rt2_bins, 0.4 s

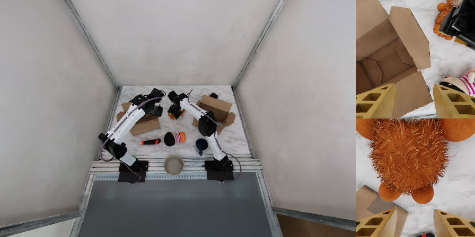R 373 29 86, 2 27 -96, -61 -76 -22, 40. L 304 137 259, 41 -2 -91, -22 -97 -7, 40. Camera -157 1 984, 49 -1 -87, -1 -100 1

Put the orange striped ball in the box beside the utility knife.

0 99 117 139 117 119 176 144 128 128 128 128 128 128 144
